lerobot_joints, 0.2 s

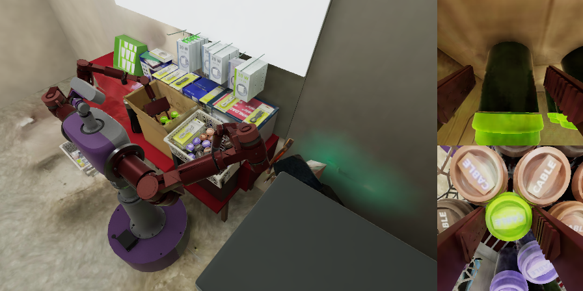R joints 23 55 -37 -102 112 59 -73, 398 -285 78, -2 14 -99, 80 60 7, 43. L joints -6 43 24 -95 -134 53 -104, 473 223 36, -15 -62 -77, 97 -23 -1, 70. Camera -185 -802 1137, 50 41 -76, 63 -77 0
{"right_j1.pos": 23.5, "right_j2.pos": 54.8, "right_j3.pos": -36.5, "right_j4.pos": -101.9, "right_j5.pos": 112.0, "right_j6.pos": 58.7, "right_j7.pos": -73.2, "right_grip.pos": 47, "left_j1.pos": -5.8, "left_j2.pos": 42.8, "left_j3.pos": 24.1, "left_j4.pos": -95.4, "left_j5.pos": -133.6, "left_j6.pos": 53.4, "left_j7.pos": -103.7, "left_grip.pos": 76}

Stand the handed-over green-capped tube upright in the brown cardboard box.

{"right_j1.pos": 23.5, "right_j2.pos": 54.8, "right_j3.pos": -36.5, "right_j4.pos": -101.9, "right_j5.pos": 112.0, "right_j6.pos": 58.7, "right_j7.pos": -73.2, "right_grip.pos": 39, "left_j1.pos": -15.0, "left_j2.pos": 43.3, "left_j3.pos": 22.0, "left_j4.pos": -98.9, "left_j5.pos": -136.2, "left_j6.pos": 57.0, "left_j7.pos": -112.3, "left_grip.pos": 76}
